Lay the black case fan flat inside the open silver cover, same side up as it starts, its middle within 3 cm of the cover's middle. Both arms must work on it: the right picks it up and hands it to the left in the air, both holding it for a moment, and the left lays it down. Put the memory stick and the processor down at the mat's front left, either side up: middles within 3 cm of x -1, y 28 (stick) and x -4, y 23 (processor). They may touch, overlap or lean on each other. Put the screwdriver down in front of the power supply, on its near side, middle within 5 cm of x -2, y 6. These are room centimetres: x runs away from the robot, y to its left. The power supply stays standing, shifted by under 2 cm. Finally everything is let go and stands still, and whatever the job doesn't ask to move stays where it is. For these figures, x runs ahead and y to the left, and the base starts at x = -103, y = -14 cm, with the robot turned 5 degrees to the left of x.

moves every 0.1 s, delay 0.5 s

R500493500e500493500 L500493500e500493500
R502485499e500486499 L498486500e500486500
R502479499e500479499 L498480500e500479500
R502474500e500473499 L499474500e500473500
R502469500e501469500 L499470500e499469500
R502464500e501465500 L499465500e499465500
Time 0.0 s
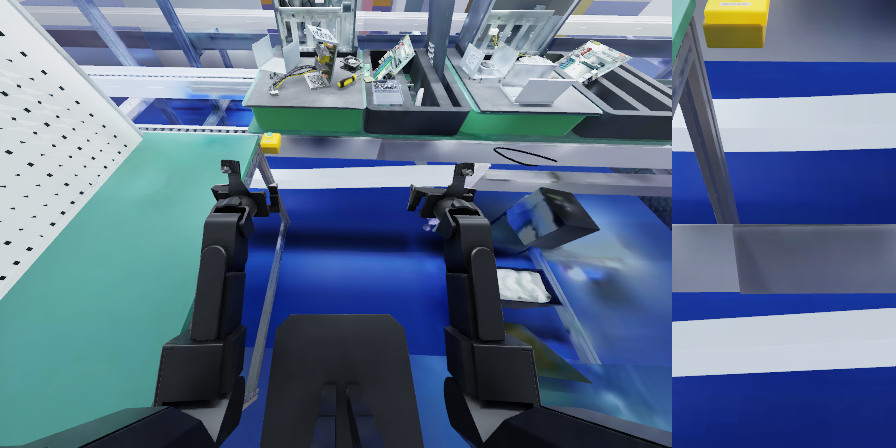C560 R563594333500535593600502499099e573605216 L447593333499535594600502501099e435604216

R501462500e500461499 L499462500e500461499
R501457500e499457498 L499457501e501457499
R501455501e499453498 L499454502e501453499
R501454502e498449497 L499454502e501449498
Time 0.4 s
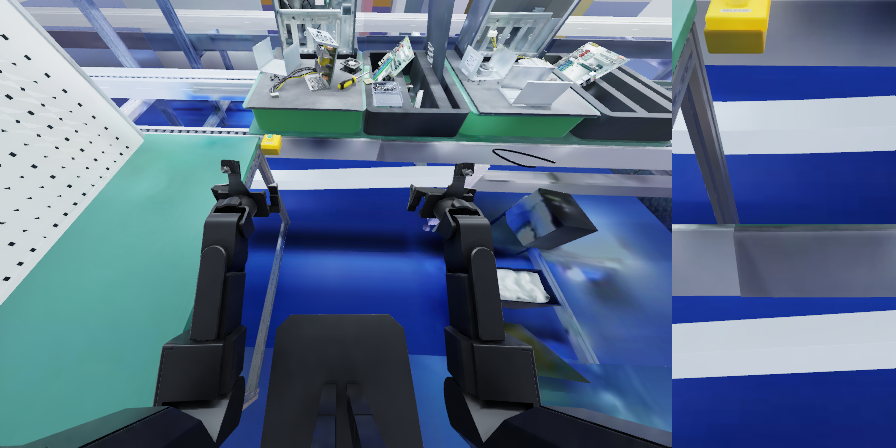C560 R563593333500536593600502499099e573604216 L447593333499536593600502501099e435604216

R501454502e498445496 L498454502e501445496
R501454502e498441494 L499455502e501441494
R501454502e498437492 L499454502e502438492
R501461501e498440490 L500461502e503440490
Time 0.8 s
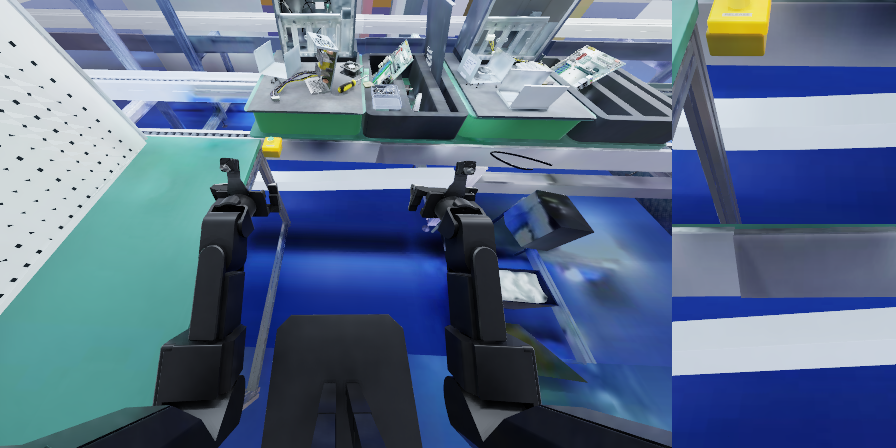C560 R565594336501537593600503498099e574607220 L449594336499537593600501501099e436607221

R501468502e498443488 L500468502e504443488
R500475501e498446486 L500475502e504446487
R501479500e498449486 L500479501e504449487
R500481499e498452487 L500482500e504452488
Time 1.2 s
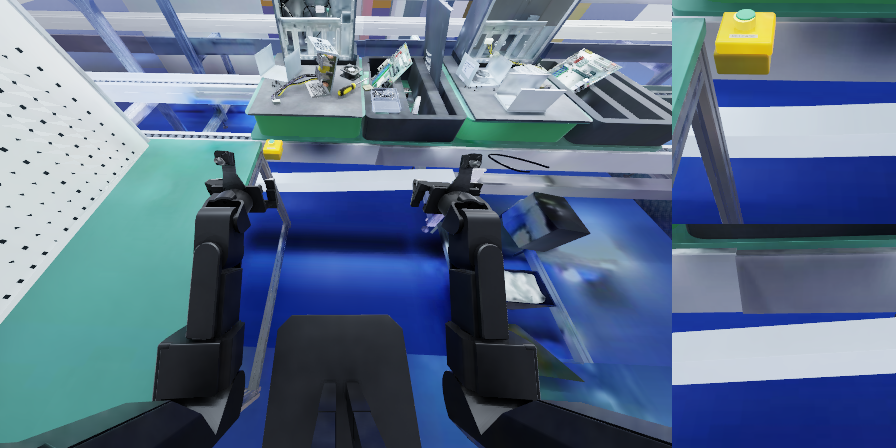C559 R568593337501537593600503498099e577610223 L451592337498537593600502501099e439610223

R500483500e498455489 L500484500e504455489
R501485499e498458489 L500485499e504458489
R500486498e498461489 L500486498e504461489
R501486498e498464490 L500486498e503464490
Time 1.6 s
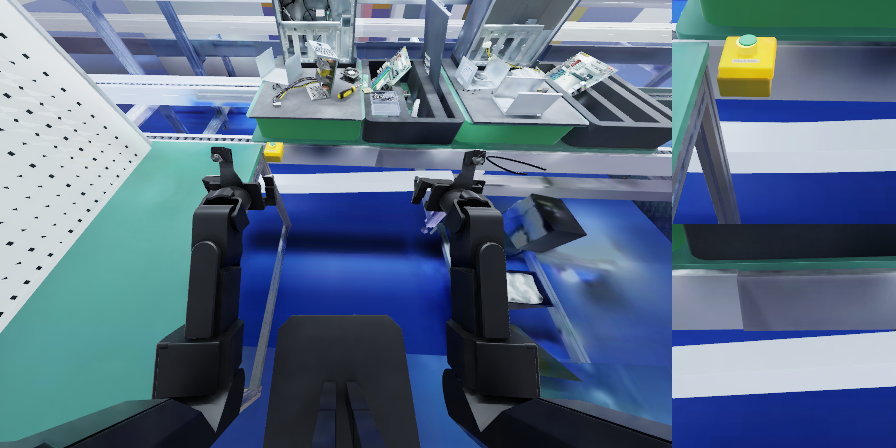C560 R564588337501534594600503497099e573607223 L447587337499534594600502501099e435606224

R501483500e498467493 L500484499e503467492
R500482500e498470495 L500484500e503470494
R501482500e498473496 L500484499e503473495
R501484499e498476496 L500484499e503476496
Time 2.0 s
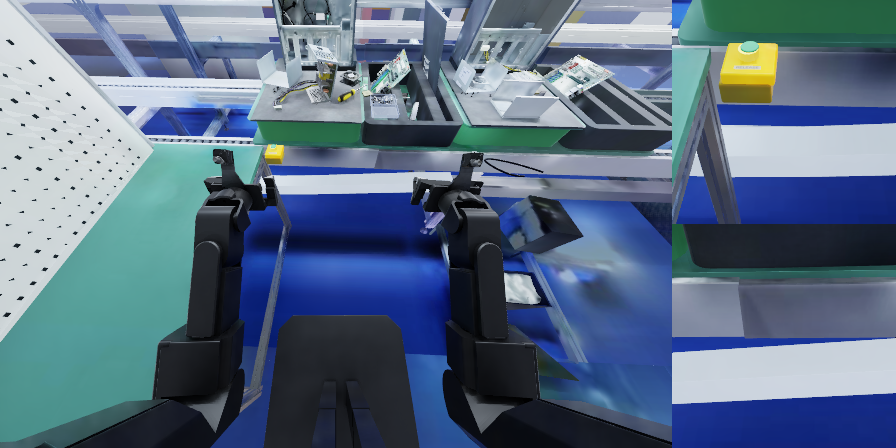C560 R563595338501535594600503498099e573611223 L446594337498535594600502502099e434610223

R500484500e498479498 L501483500e502479498
R499484500e498482499 L500483501e501482500
R499486500e498485499 L500486500e501485500
R500489500e498488499 L499488500e501488500
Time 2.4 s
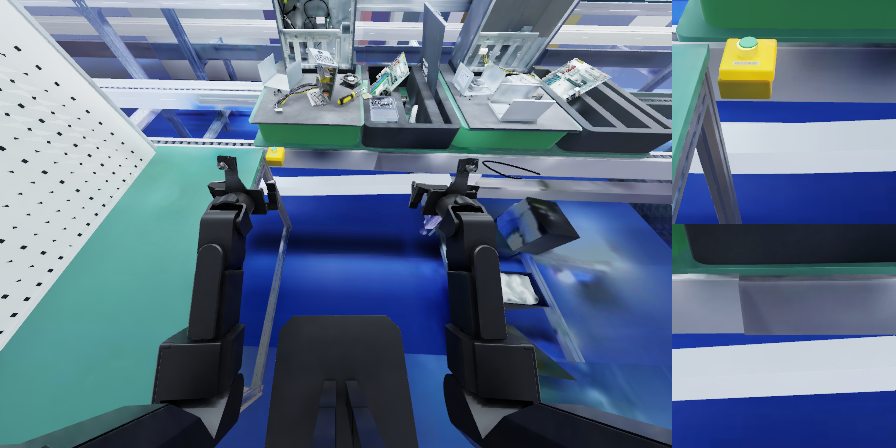C560 R561594335500535594600503499099e571607218 L444594334498535594600502501099e433606219

R500492500 L500491500
R500495500 L500494500
R500497501 L500497501
R500498501 L500497501
